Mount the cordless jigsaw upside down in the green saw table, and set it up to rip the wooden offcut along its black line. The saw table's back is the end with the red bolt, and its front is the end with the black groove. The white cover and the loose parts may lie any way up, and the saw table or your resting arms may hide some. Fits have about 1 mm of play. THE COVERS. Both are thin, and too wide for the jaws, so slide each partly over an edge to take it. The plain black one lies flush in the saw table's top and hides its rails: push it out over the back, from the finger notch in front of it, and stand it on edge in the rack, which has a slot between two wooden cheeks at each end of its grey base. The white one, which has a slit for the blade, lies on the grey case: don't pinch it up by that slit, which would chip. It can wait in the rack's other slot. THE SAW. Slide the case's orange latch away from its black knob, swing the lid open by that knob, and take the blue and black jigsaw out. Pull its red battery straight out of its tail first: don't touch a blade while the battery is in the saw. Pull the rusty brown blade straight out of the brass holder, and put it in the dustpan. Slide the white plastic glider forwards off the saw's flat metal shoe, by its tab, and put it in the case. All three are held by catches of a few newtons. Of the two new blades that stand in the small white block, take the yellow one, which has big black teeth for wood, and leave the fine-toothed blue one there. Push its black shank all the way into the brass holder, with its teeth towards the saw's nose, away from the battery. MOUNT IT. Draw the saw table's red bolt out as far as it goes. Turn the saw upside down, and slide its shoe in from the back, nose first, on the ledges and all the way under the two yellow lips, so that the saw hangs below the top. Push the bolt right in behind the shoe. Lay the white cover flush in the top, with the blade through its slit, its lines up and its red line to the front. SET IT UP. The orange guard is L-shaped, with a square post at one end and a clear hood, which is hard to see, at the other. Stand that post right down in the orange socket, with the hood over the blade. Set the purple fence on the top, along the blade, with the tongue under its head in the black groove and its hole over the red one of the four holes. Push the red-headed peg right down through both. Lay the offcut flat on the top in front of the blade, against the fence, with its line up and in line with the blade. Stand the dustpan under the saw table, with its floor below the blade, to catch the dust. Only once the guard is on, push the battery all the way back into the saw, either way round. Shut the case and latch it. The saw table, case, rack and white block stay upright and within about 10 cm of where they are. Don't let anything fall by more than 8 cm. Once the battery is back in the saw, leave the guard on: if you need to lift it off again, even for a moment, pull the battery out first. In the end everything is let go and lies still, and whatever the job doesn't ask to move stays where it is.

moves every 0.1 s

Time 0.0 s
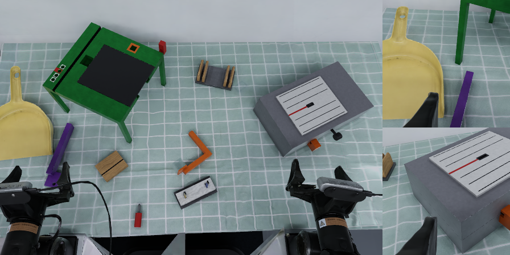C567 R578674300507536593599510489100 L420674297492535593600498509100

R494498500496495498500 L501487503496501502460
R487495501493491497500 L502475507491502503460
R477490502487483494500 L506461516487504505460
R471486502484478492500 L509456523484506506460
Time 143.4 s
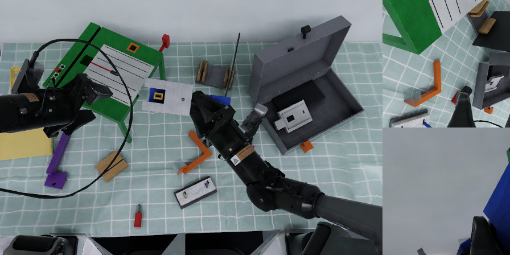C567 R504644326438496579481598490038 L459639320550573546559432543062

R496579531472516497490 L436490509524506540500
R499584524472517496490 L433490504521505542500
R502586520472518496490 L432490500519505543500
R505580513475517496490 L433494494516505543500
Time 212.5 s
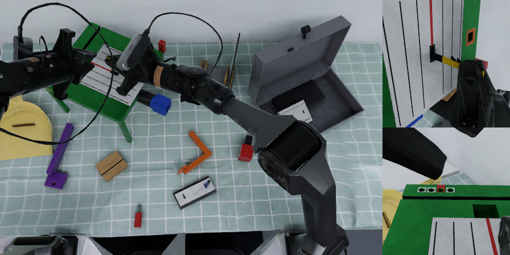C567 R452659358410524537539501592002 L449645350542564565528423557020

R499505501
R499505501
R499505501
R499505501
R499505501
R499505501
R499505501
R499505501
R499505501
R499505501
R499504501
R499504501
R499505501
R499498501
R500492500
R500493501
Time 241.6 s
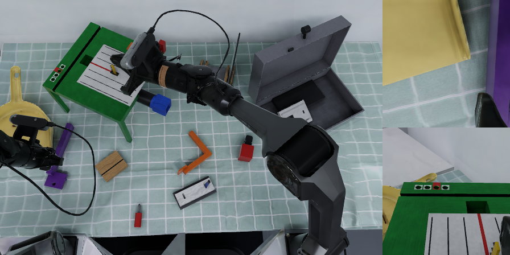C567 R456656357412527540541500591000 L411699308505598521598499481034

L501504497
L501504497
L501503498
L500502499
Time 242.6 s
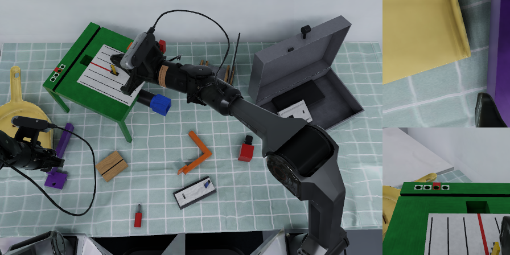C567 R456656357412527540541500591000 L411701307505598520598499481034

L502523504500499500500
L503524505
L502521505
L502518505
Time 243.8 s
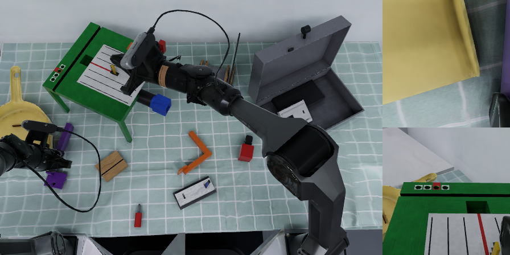C567 R456656357412527540541500591000 L412711309505598520598499481014

L500500500500500500487
L500500500500500500487
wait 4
R509494496501500500530 L500489499
R518488491502500499530 L499478499499499500490
R529481485504500499521 L500467494500501498490
R535477480505499499500 L500461490502503497490
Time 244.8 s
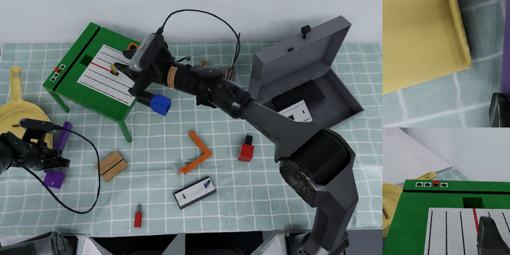C567 R463652354413527540541497591030 L412705308506598520598498481014

R538478476505498499500 L509466487503513498490
R539479474504498498500 L519473485503523500490
R538483471505498498500 L525479490501530505490
R538487468505498497500 L528483494499533509490
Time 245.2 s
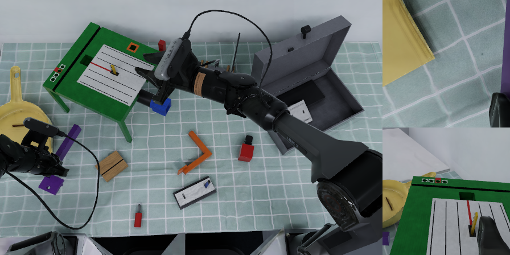C567 R476644345412526541540492591030 L419698304510598519591498458014

R535489464508497496500 L526483497499534513490
R533490462512496495500 L522481499501534515490
R527490461519493494500 L521478501503533516490
R523491461523492493500 L520477502504533516490
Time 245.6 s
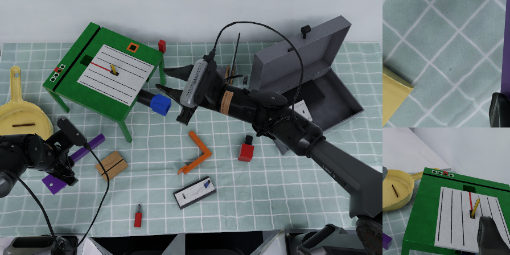C567 R487639333412524540535476591030 L427694303502599516566510426014

R520492462526491493500 L519474504506532516490
R518492463527492493500 L519472506508532517490
R514498465527492492500 L520469507510531517490
R510504466527491492500 L521466508512530517490
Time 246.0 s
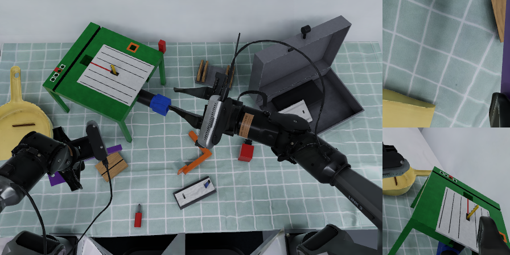C567 R494637321409519538523447581030 L435687303492597523531524408014

R500520475522490489500 L522462510516529515490
R490534482517489487500 L524459511518528514490
R485539489511490487500 L527454510520528512490
R483541492506491488500 L530450510522527511490
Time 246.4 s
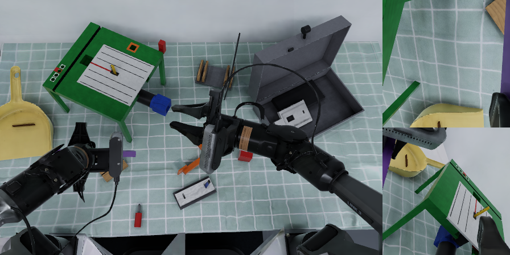C567 R493644316409523533508429570030 L443678306488591539497539408014

R488529495502494492500 L536447512524522503490
R492518497500497496500 L540446516525517495490
R496510498 L542451523522506484490
R497508499 L543456529518498475490
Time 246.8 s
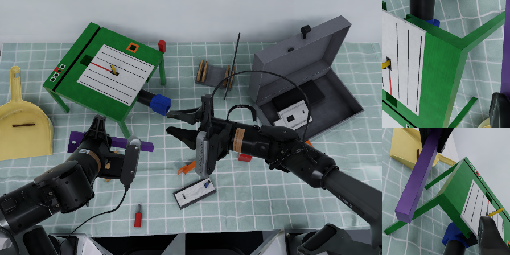C567 R491649315408527530501426567030 L457663311501578562480561424014

R497508499 L537464528513494473490
R497507499 L531471525509494476490
R498506499 L518480517506496485490
R499504500 L508486511504497492490
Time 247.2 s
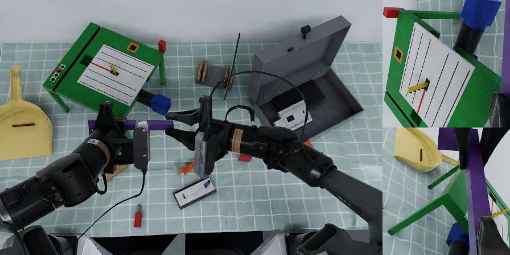C567 R490651314408528529500427568030 L466657317515571569498570428014

R500502500 L502490507503498496490
L500491506503499498490
L500491506503499498490
L500491506503499498490
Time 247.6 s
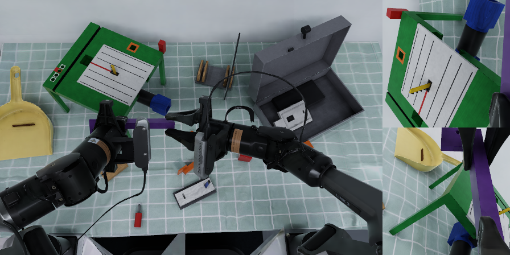C567 R490651314409528529500428569030 L466656317515570569499570429014

L500492505
L500494503
L500497501
hold
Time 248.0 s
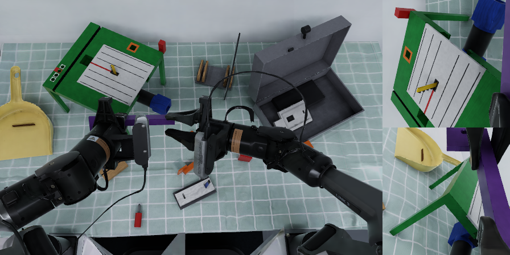C567 R490651314409528529500428569030 L467655318516569571501572430014

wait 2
R492502503
R485504505500499499500
R482504507
R483500509
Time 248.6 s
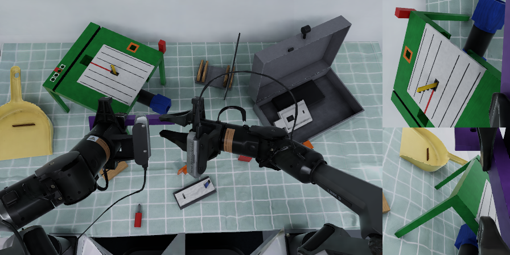C567 R486654315409530528498429571030 L467655318516569571501572430014

R484498509
R485497508
R485498508
R485498508
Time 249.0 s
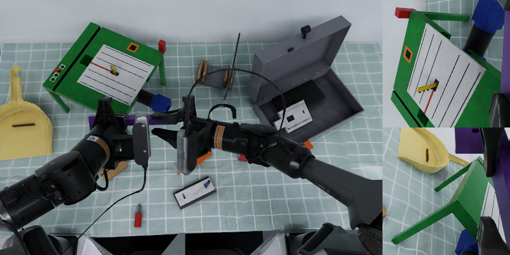C567 R482655316409531528498429571030 L467655318516569571501572430014

R489497507
R494495505
R497494503
R497494503
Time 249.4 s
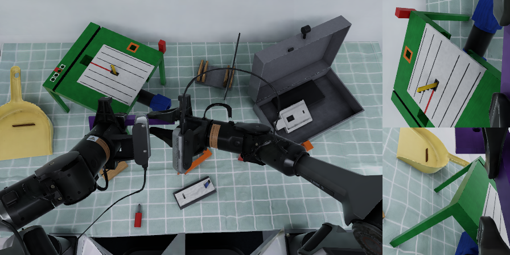C567 R480656317409531528498429571030 L467654318516569571501572430014

R497494503502500501471
R498494503502500501471
R498497501502500501484
R498498499502499500488
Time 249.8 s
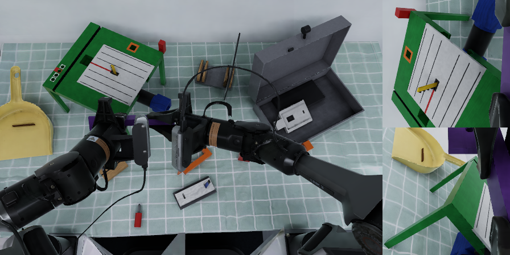C567 R480655318409530529499429570014 L466654318516569571500572430014

R498499499501499500488
R499499499501499500488
R499499499
R499499499
R499499499
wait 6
L500500500500500500517
L500500500500500500517
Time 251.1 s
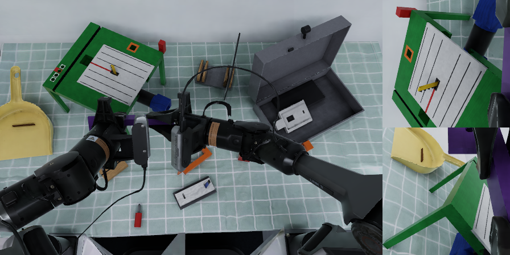C567 R480655318409530529498428569014 L466654319516569571501572431022

L500500500500500500514
R501498501
R501498502498502501490 L499502500
R501499502498502501490 L499502500
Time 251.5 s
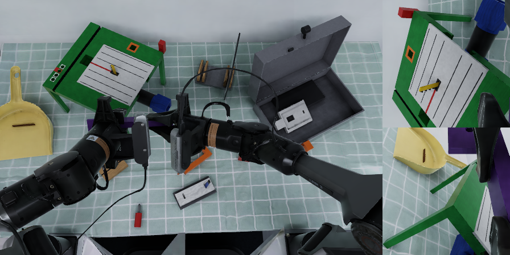C567 R479655317409530528497427568014 L467654319516568571502572431030

R501499502 L499502500
R501499502
R501499501
hold
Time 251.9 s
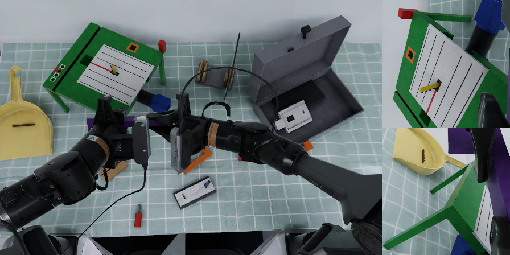C567 R479655318409530528498428569014 L467654319516568571501572431030

hold
hold
hold
R499493513501505502490 L497493490
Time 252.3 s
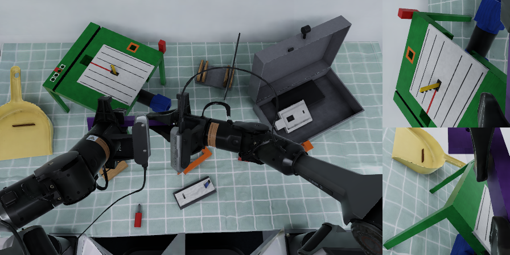C567 R479655318409530529499428569014 L467654319516568571501572431030

R498487525502509504490 L495484480
R497480540503515505490 L487471481497493497500
R497479551502519506490 L481462486495486492500
R502480565499525506490 L472459499492477485500
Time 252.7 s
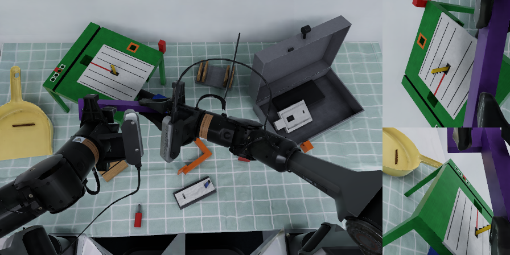C567 R476648327412523541511426566014 L463644315513569572509571430031

R505482571496528505490 L464461508489470479500
R496490562491524503490 L455471514490465475500
R489496557487521502490 L451482513492463474500
R483502542484515502490 L449502505493463473500
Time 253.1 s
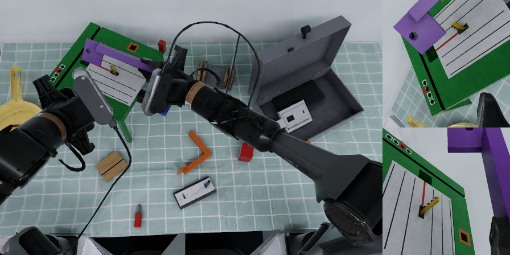C567 R475643348425524562534434567014 L448636319504573568553556436031

R481506528483511502490 L448512500495463473500
R471510525476511504490 L451516496498464473500
R462512527468514507490 L455517495500464474500
R459515518466512507490 L465512495502470478500
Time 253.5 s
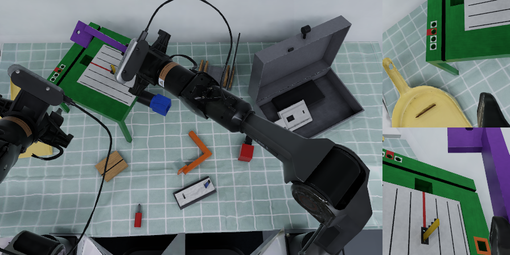C567 R466645356431536563545453576014 L433641318497575566584538460031

R461518507467510506490 L473509495503475482500
R461517489472500504490 L485504497503486488500
R458514476474493505490 L493500499502493493500
R464520475480487506490 L499498500502498497500
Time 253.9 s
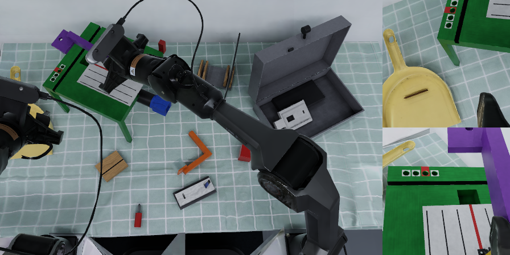C567 R451651353430553548551489585014 L426644316495575566595524480031

R471526480484485507490 L501498500
R488534495492490505490 L501498501
R503539508497496502490 L500498501
R508535512 L500498500
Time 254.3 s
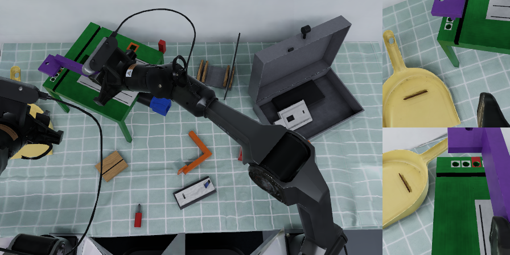C567 R446660348422554533541503591014 L426644316495574567595524481031

R505531509
R502520505503501499490
R502511504503500499490
R502505504
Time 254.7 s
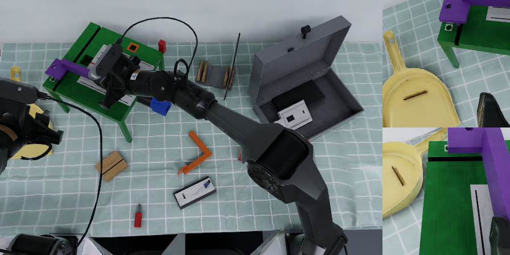C567 R446666349422553534541503591014 L426643316495574567595524481031

R503504504
R503504504
R503504504
R502503503
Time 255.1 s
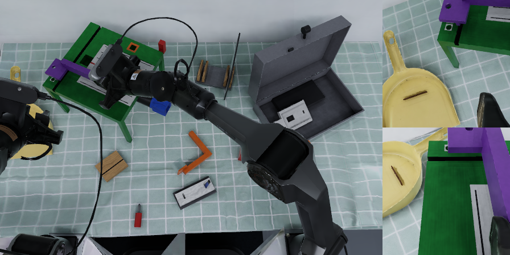C567 R446666349422553534541502591014 L426643316495574567595524481031

R502503503
R501503502
R501502502
R501501501
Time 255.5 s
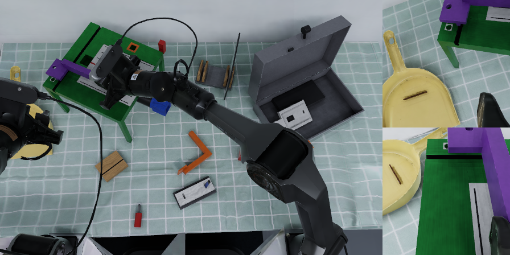C567 R446667349423553534541501591014 L426643316495574567595524481031

hold
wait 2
R502501502500501499490
R503503503499502498490
R502502502
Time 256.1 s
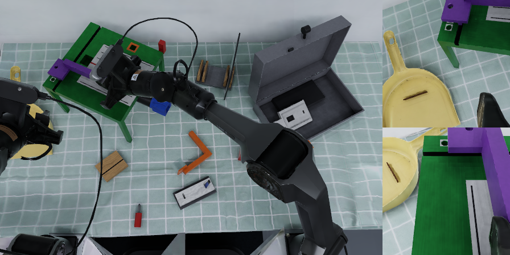C567 R447668350424554535542501591014 L426643316495574567595524481031

hold
hold
R499498500
R498498499
R498498499
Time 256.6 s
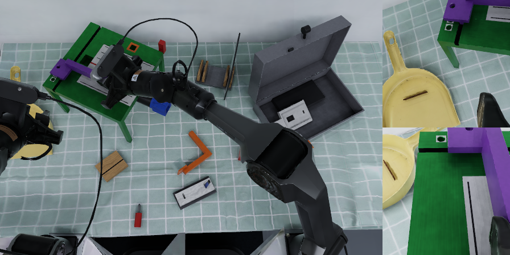C567 R448668350425555536543501590014 L426643316495574567595524481031

R499498499
R499498499
hold
hold
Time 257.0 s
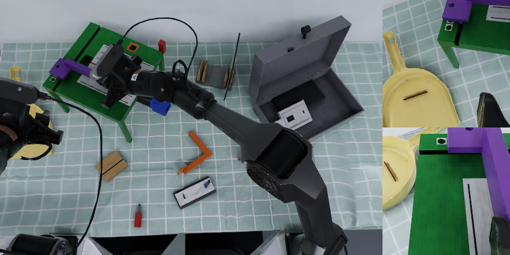C567 R447668350424555536543501590014 L426643316495574567595524481031

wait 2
R499500499
R498499498500499501490
R498500498
R498500498
hold
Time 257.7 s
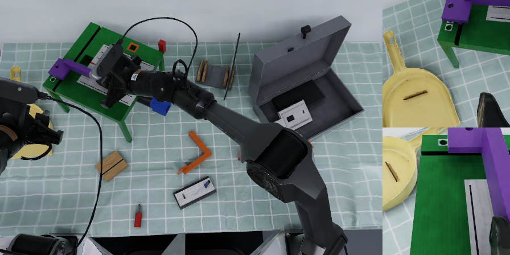C567 R447667350424555535542501591014 L426643316495574567595524481031

hold
hold
hold
R500504500
R501507501
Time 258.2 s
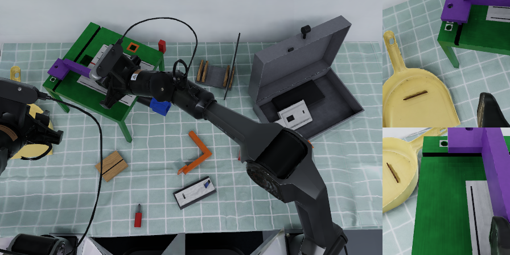C567 R447667350423554535542501591014 L426643316495574567595524481031

R501509501
R502511502
R503510503501501501490
R503509503
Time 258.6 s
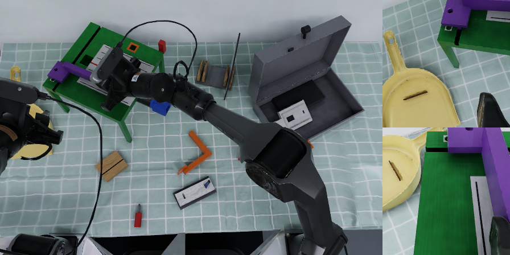C567 R446669349423553534541501591014 L426643316495574567595524481031

R503507504
R503506503
R503505503
R503505503
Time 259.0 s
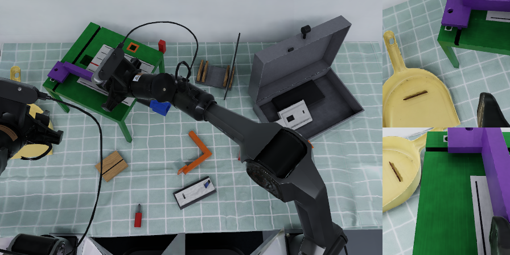C567 R447669349422553534541501591014 L426643316495574567595524481031

R503505503
R503505503
R502504503
R501502501
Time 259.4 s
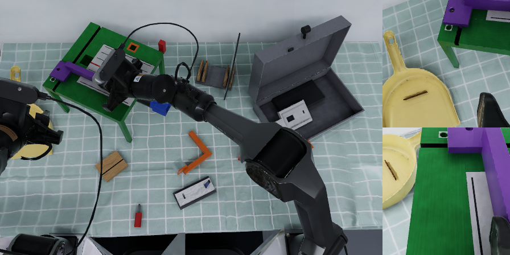C567 R447671350423553535542501591014 L426643316495574567595524481031

hold
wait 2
R501500500500500500514
R501500500500500500513
R501500500500500500510
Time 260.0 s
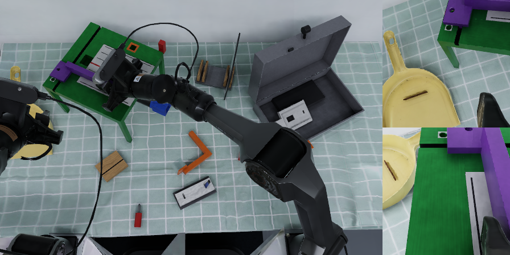C567 R447671350423553536542501591025 L426643316495574567595524481031

hold
hold
hold
hold
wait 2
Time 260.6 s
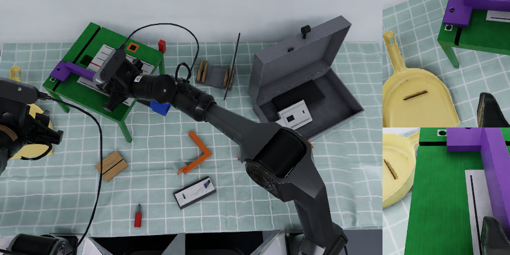C567 R447671350423553535542501591025 L426643316495574567595524481031

R506488496 L494498500501495497500
R512478493 L489496500502490493500
R513468483501496499512 L485493499503486491500
R510464474502491496512 L484492500504485489500
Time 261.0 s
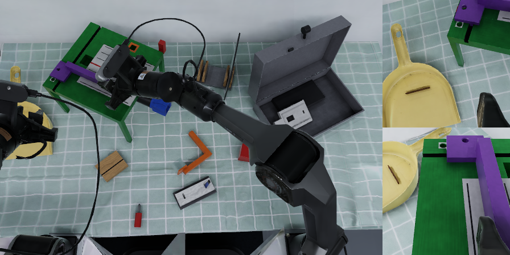C567 R450663348422552535541500591034 L423643316492573567598519491031

R502469456507480488507 L490493500503489492500
R496475443511472481500 L495494501502494495500
R501484440515469475500 L499495502502498497500
R507489440517469472500 L500496501
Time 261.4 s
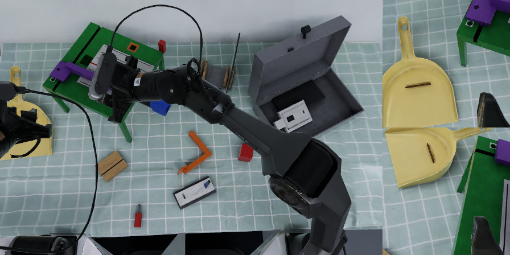C567 R452655332425563521514484598037 L421642315490573568599515498031

R518504448517470469500 L501496501
R525516455518471468500 L501496502
R530532460516470467500 L500497502
R533542463515469467500 L500497501
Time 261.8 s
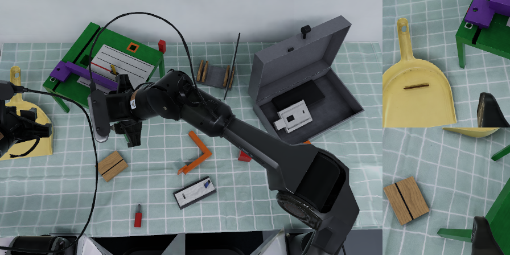C567 R458657319441579514479468592037 L421641316491572568599514498031

R531550462513467468500
R529554460511466469500
R519553454509464472500
R510554448507462474500
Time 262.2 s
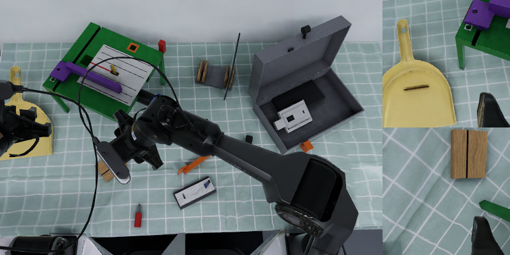C567 R468674305467594507433472569037 L421641316491572569599513498031

R504556442505460476500
R502558439503459476500
R505556439503460477500
R508553441503460478500
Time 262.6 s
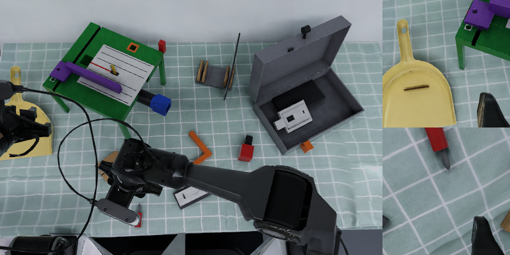C567 R467690285486599500406487531037 L421641316491572569599513498031

R511543452502467482500
R512535462502473485500
R510522478502484490500
R508514490502491493500
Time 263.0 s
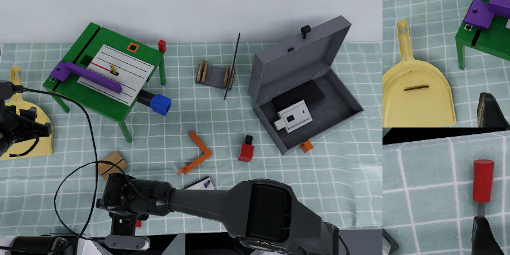C567 R469699274497600500400497506037 L421641316491572569599513498031

R506508497501496495500
R506507499501498495500
R506507499501498495500
R505506499501499496500
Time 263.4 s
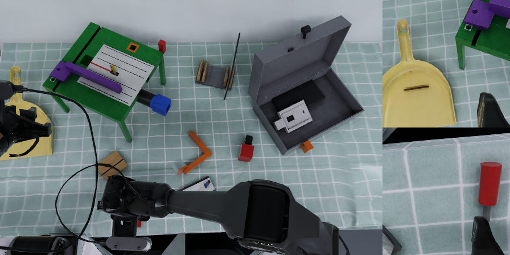C567 R470700274500600500400500503037 L421641316491572569599513498031

R503504499501499497500
R501502499
hold
hold
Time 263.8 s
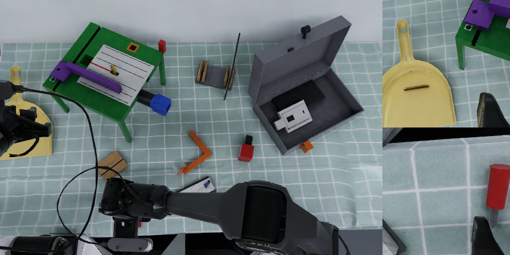C567 R471701273502600501400502502037 L421641316491572569599513498031

hold
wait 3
R500509500499500501500
R501517500499500502500
R501525500499500503500
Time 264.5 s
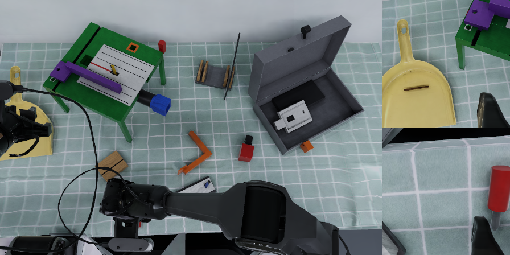C567 R471702273502600501400502502037 L421641316491572569599513498031

R500529499499500504500
R500526499
R500522500
R500514500
